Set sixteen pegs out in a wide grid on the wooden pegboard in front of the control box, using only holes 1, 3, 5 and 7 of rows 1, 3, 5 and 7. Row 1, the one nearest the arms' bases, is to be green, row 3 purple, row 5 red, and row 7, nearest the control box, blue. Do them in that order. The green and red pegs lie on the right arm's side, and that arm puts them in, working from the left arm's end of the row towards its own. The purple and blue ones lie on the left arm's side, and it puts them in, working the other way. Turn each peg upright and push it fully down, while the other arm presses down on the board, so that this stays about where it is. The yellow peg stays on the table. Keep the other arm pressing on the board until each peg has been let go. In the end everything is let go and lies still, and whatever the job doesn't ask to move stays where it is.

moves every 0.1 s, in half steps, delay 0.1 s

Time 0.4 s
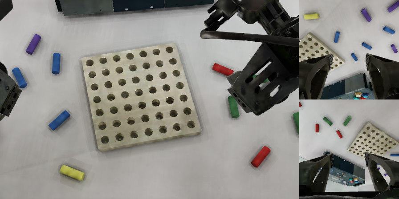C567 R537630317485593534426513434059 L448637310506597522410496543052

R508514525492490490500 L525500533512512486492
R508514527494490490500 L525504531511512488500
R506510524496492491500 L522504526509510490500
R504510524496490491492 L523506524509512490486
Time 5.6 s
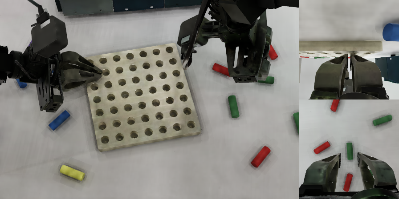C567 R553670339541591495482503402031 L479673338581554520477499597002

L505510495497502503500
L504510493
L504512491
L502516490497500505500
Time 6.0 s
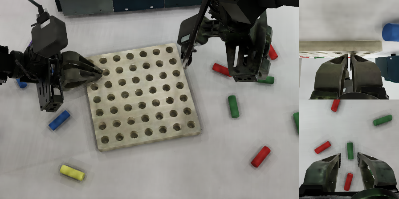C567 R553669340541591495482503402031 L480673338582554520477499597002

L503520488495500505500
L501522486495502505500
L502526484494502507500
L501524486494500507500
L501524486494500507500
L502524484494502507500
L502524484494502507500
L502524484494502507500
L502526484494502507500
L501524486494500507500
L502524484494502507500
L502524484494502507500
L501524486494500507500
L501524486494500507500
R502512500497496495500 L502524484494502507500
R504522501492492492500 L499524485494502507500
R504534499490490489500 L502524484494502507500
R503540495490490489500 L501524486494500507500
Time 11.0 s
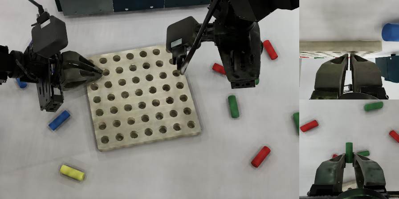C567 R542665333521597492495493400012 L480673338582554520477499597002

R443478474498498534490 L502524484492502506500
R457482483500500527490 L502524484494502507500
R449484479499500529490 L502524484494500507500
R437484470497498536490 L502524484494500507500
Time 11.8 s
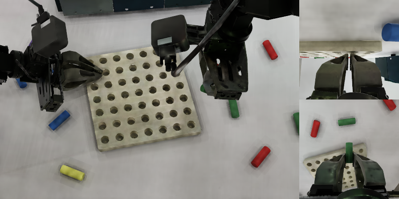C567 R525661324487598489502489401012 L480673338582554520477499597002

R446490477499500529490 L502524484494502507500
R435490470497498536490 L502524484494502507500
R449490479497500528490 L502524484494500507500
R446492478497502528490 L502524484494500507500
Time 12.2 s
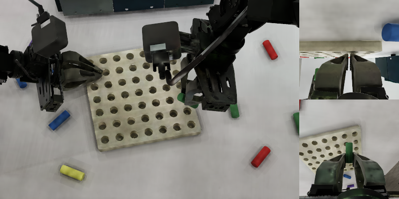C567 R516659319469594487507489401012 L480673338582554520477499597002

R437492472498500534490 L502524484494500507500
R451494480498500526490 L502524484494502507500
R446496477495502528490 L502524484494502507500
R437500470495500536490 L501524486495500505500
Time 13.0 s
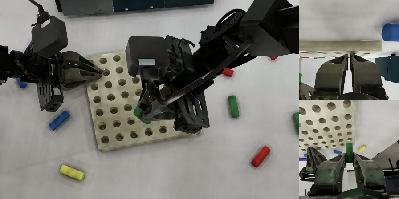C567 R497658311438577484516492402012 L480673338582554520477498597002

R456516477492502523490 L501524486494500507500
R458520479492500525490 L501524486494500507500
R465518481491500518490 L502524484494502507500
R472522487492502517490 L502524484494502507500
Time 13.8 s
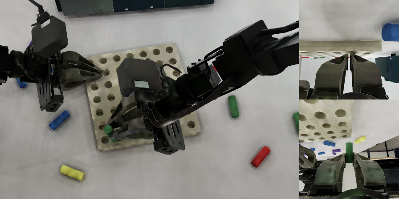C567 R486663306422560480520492402012 L480673338582554520477498597002

R491518504 L501524486494500507500
R491516504 L502524484492500506500
R491516504 L502524484494502507500
R493514504 L502524484494500507500
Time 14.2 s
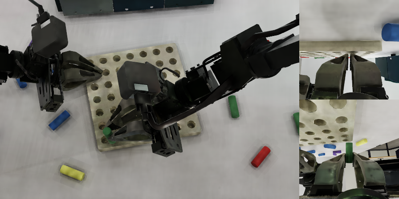C567 R486666306422559480519492402012 L480673338582554520477498597002

R495512505 L501524486495500505500
R495514503 L502524484492502506500
R495510503 L502524484494502507500
R496506501 L502524484494500507500
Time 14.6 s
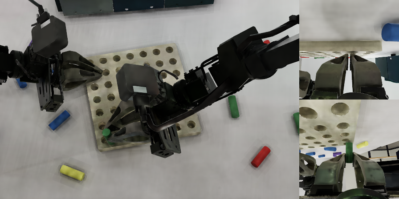C567 R485667306422559480519492402012 L480673338582554520477498597002

R496504501 L502524484494500507500
R495504503 L502524484494502507500
R497504503 L502524484494502507500
R497504503 L502524484494500507500
R498504500 L502524484495500505500
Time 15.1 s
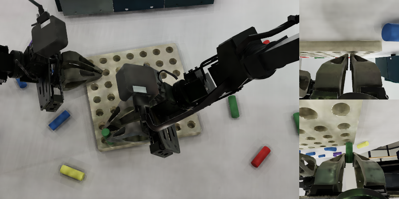C567 R485668306421558480519492402012 L480673338582554520477498597002

L500524484494500507500
L502524484494502507500
L502524484492500506500
R498504500 L501524486492500506500
R497504497 L499524485494500507500
R495506497 L502524484492500506500
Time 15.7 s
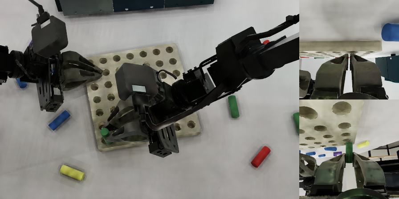C567 R484668306421558480519492402012 L480673338582554520477498597002

R495506495 L502524484494502507500
R498506501 L501524486494500507500
R500506508 L501524486494500507500
R500504510 L502524484494502507500
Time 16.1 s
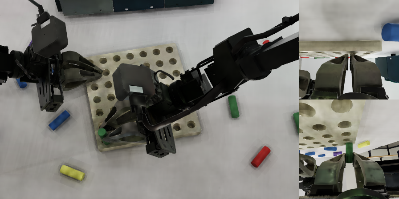C567 R483668306421557480519492402012 L480673338582554520477498597002

R500504510 L502524484494502507500
R498504508 L501524486494500507500
R497502505 L502524484494502507500
R497500505 L502524484492500506500
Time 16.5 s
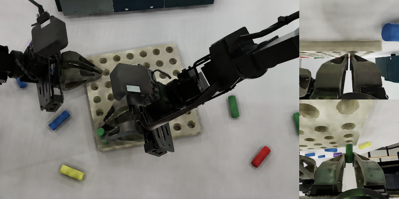C567 R483669307421558479520492402012 L480673338582554520477498597002

R497498505 L502524484492500506500
R497498503 L499524485494500507500
R498500501 L502524484494502507500
R500504502 L499524485494500507500
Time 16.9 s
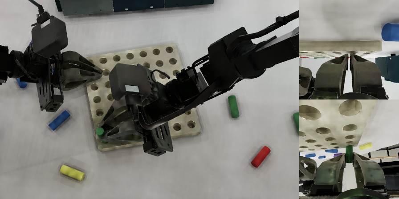C567 R482670307421558479520492402012 L480673338582554520477498597002

R498502501 L499524485494500507500
R500506498 L502524484492500506500
R503508497 L502524484494502507500
R505508497 L499524485494500507500
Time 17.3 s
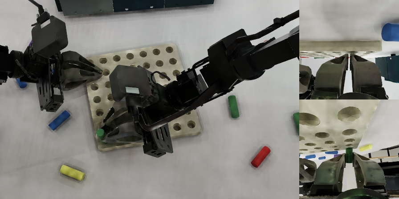C567 R482671307421558479520492402012 L480673338582554520477498597002

R503506497 L502524484494502507500
R504506499 L499524485492500506500
R504506499 L499524485492500506500
R504506499 L502524484494502507500
R504506499 L502524484494502507500
R505506497 L499524485494500507500
R505506497 L499524485494500507500
R504506499 L499524485494500507500
R504506499498500500520 L500524484494502507500
R505508497498500500520 L502524484494502507500
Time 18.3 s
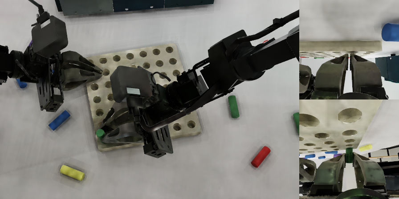C567 R482671307421557479520492402013 L480673338582554520477498597002

R504504499500500500515 L502524484494502507500
L502524484494502507500
L499524485494500507500
L502524484494502507500
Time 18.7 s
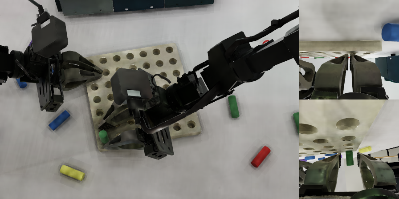C567 R483672307421558479520492402031 L480673338582554520477498597002

L499524485494500507500
R514464503499502494500 L502524484494502507500
R525432508501502488500 L499524485494500507500
R549430510503504480500 L499524485494500507500
R568448506504506474500 L499524485494500507500
R573466504503506472500 L502524484494502507500
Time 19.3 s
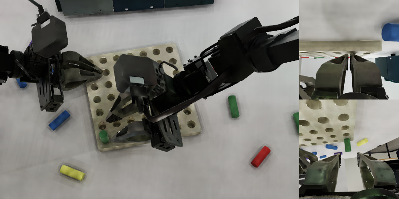C567 R488663307426564480517489402031 L480673338582554520477498597002

R576476502503504472500 L500524484494502507500
R582482503503504470500 L500524484492500506500
R580486501503504470500 L502524484494502507500
R582488503505504470500 L499524485494500507500
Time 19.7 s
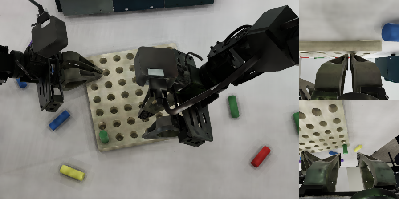C567 R501659307438576482511486402031 L480673338582554520477498597002

R584490502505504470500 L499524485494500507500
R582492503505506472500 L502524484494502507500
R584496502503506470500 L500524484494502507500
R584498502503506470500 L502524484494502507500
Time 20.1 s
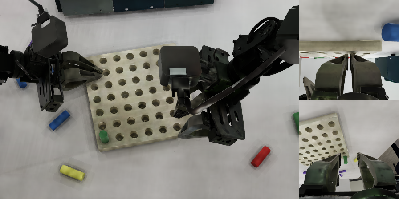C567 R516658307452586485506486401031 L480673338582554520477498597002

R582498502503504472500 L502524484494502507500
R582500502503504472500 L499524485494500507500
R586500502501506469500 L500524484492500506500
R582502502501506469500 L502524484494502507500
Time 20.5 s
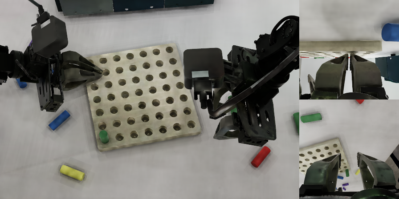C567 R530658307467594487500486401031 L480673338582554520477498597002

R582504500501504469500 L499524485494500507500
R584504500503504470500 L499524485494500507500
R582504502503506472500 L502524484494502507500
R584506502501506471500 L500524484494502507500
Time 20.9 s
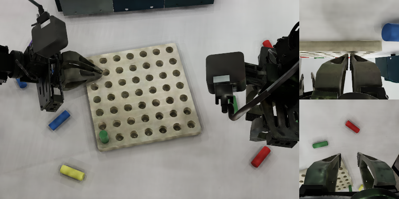C567 R544658306484598488494487401031 L480673338582554520477498597002

R586508501501506469500 L500524484492500506500
R582508502501504469500 L499524485494500507500
R582510500501504469500 L502524484494502507500
R586512502501504469500 L502524484494502507500
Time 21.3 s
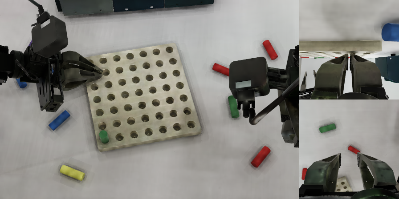C567 R558659306502599489488489401031 L480673338582554520477498597002

R582514502501506471500 L502524484494502507500
R582518500501506471500 L502524484494502507500
R583522498499506469500 L499524485494500507500
R577522498501504471500 L499524485494500507500
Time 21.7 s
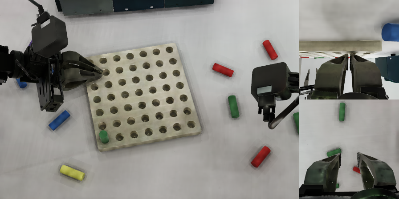C567 R572661307519598489482493402031 L480673338582554520477498597002

R565524497500502475500 L499524485494500507500
R554522499498502481500 L500524484494502507500
R544520496498500483500 L502524484494502507500
R532516497498500489500 L502524484494502507500
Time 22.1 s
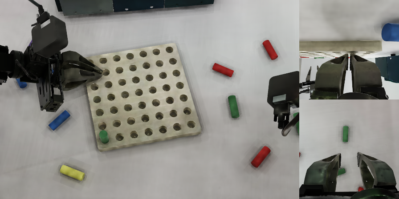C567 R583664306532594489479496402031 L480673338582554520477498597002

R526516496498500491500 L500524484492500506500
R521516497500502492500 L502524484492502506500
R519516497498502491500 L502524484494502507500
R517516498498500493500 L499524485494500507500
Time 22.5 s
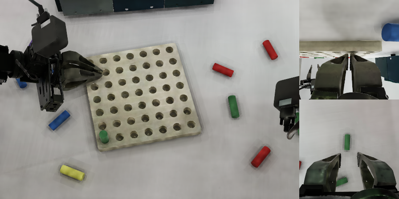C567 R587666306537592489478497403031 L480673338582554520477499597002

R513512499 L502524484495502505500
R513514499499500496500 L502524484495502505500
R513514499499500494500 L502524484494500507500
R513516497 L502524484494500507500
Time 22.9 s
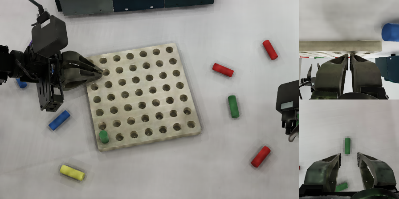C567 R589667306540591488477497403031 L480673338582554520477499597002

R509512496 L500524484494502507500
R504508499 L500524484494502507500
R503506497 L502524484495500505500
R503506497 L499524485494500507500
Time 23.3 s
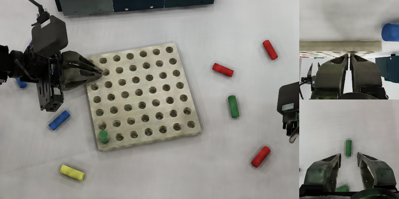C567 R590668306541590488477498403031 L480673338582554520477498597002

R503506497 L502524484494502507500
R503506497 L500524484492500506500
R503506497 L502524484492500506500
L502524484494500507500
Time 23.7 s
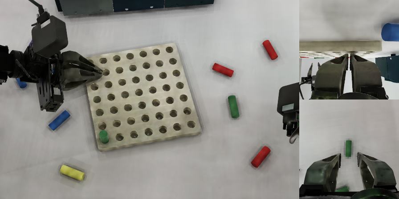C567 R590668306541590488478498403031 L480673338582554520477498597002

L500524484494500507500
L500524484492500506500
L499524485492500506500
R506512499501502494500 L500524484494500507500
R510522500500504490500 L500524484494500507500
R508518500500500492500 L500524484492500506500
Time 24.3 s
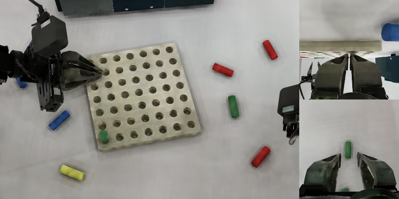C567 R592670306543589487476498403031 L480673338582554520477498597002

R501518502 L502524484492500506500
R497518505501498496500 L500524484494500507500
R495516505 L500524484494500507500
R494514507 L500524484492500506500
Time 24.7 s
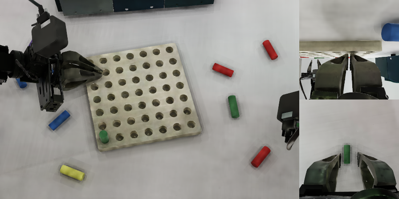C567 R593673305546588486474498403031 L480673338582554520477498597002

R496514509 L500524484492500506500
R495510511 L500524484494500507500
R493510511 L502524484494502507500
R492512508 L500524484492500506500
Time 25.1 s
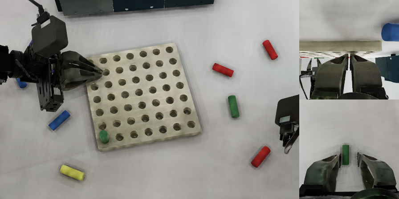C567 R593676304546587486474498403031 L480673338582554520477498597002

R492508508 L500524484492500506500
R493504511504496501469 L500524484494500507500
R494504509502496500469 L502524484494502507500
R493504504500498502483 L500524484492500506500
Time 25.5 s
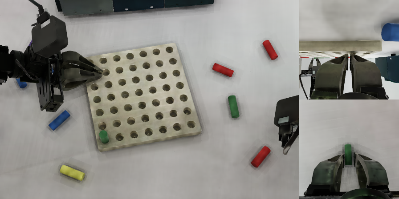C567 R593677305547587487475499403014 L480673338582554520477498597002

R493504502500498502489 L500524484492500506500
R493502502500498502489 L500524484494500507500
R494504501500498502489 L500524484494500507500
R494504501 L500524484492500506500
R493504502 L500524484492500506500
R493504502 L500524484494500507500
R493504502 L500524484494500507500
R493504502 L500524484492500506500
R493504502 L499524485494500507500
R493504502 L500524484494500507500
R493504502 L500524484492500506500
R488478505500498508490 L500524484492500506500
R482452506501496515490 L500524484494500507500
R454438509502494527490 L500524484494500507500
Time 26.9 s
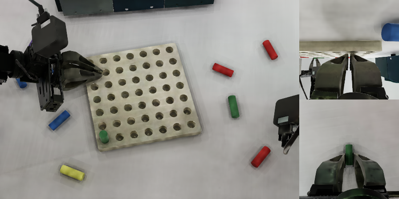C567 R592675305545588487477498403012 L480673338582554520477498597002

R431436504501494537490 L500524484492500506500
R415450502501496539490 L500524484494502507500
R411462501501496539490 L500524484494500507500
R425474502503496532490 L502524484494500507500
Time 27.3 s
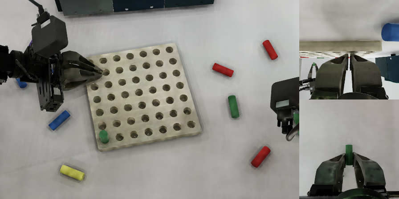C567 R581666305526596488482492402012 L480673338582554520477498597002

R424478506503496530490 L500524484492500506500
R416478508502494533490 L500524484492502506500
R424480508501494529490 L500524484494500507500
R421480514503494530490 L502524484494500507500
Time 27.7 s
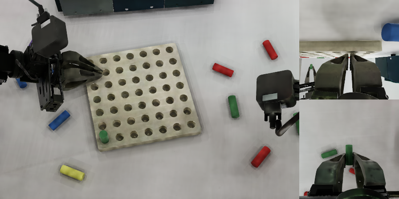C567 R569663304509599487486488402012 L480673338582554520477498597002

R414480514504492534490 L500524484494500507500
R422482514505492530490 L500524484494500507500
R418482515505494530490 L500524484492500506500
R412482514504494534490 L500524484492502506500
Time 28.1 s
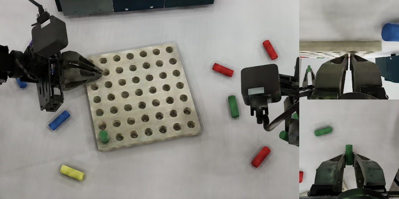C567 R557662304492599486492486401012 L480673338582554520477498597002

R420482515505494530490 L500524484494500507500
R418486515503494532490 L502524484495502505500
R410488513502492533490 L500526484494500507500
R421490510501494529490 L502524484494500507500
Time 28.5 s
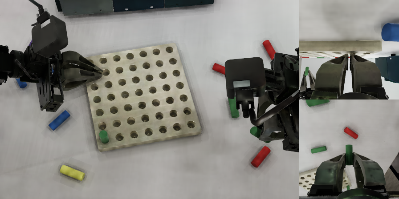C567 R545660305475596486498485401012 L480673338582554520477498597002

R417488511503496532490 L500524484494500507500
R411490511502494535490 L500524484492500506500
R421490512501494531490 L500524484492502506500
R418490509501494531490 L500524484494500507500
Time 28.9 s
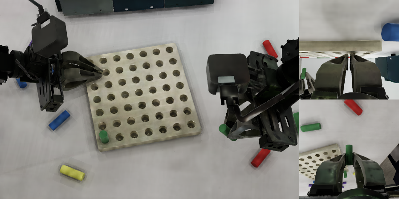C567 R532659306458590485504486401012 L480673338582554520477498597002

R409492509502494533490 L499524485495500505500
R420492507501494529490 L500524484494500507500
R418494509501496531490 L502524484494502507500
R411496509500494535490 L500524484492500506500
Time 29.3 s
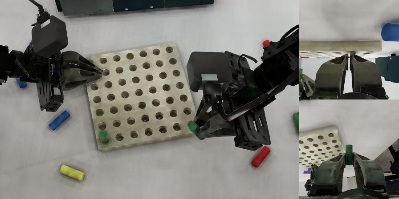C567 R520659306444581483510487401012 L480673338582554520477498597002

R420496507501494531490 L499524485492500506500
R420498507501494531490 L502524484495500505500
R422500508501496531490 L499524485495500505500
R435500507500496527490 L502524484494502507500
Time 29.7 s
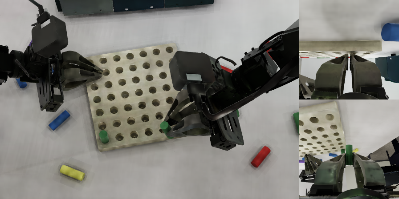C567 R508661307431570481515488402012 L480673338582554520477498597002

R447504508501496523490 L500524482492500506500
R454508509501496521490 L500524484492500506500
R461504507502496517490 L502524484492500506500
R469504509501498513490 L502524484492500506500
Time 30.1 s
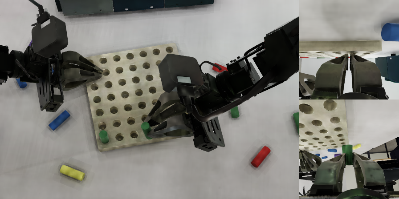C567 R501664307424562479518490402012 L480673338582554520477498597002

R475506508502498509490 L500524484494500507500
R480506507502498509490 L500524484494500507500
R480504507504496507490 L500524484492500506500
R482502508503498505490 L500524484492500506500
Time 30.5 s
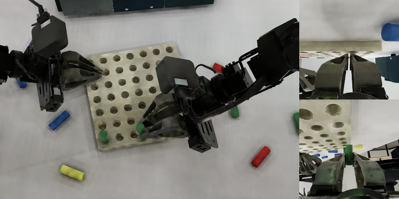C567 R499667308422559479519490402012 L480673338582554520477498597002

R482498506 L500524484494500507500
R485500504503498505490 L500524484494500507500
R486502505505498505490 L499524485494500507500
R486498505505498505490 L500524484492500506500
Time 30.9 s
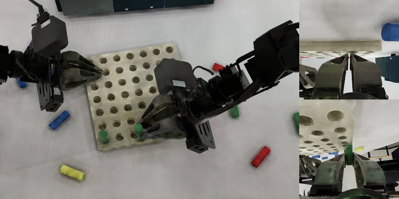C567 R498668308422558479519490402012 L480673338582554520477498597002

R489496503 L500524484492500506500
R489494503 L500524484494500507500
R489494503 L500524484494500507500
R489494503 L500524484492500506500
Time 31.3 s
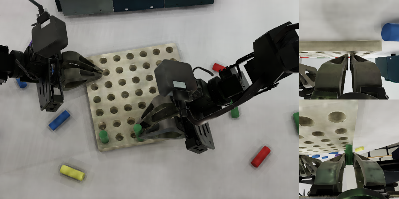C567 R498669308421558479519490402012 L480673338582554520477498597002

R489494503 L500524484492500506500
R491496502 L500524484494500507500
R493496502 L500524484494500507500
R496496501 L500524484492500506500
L500524484492500506500
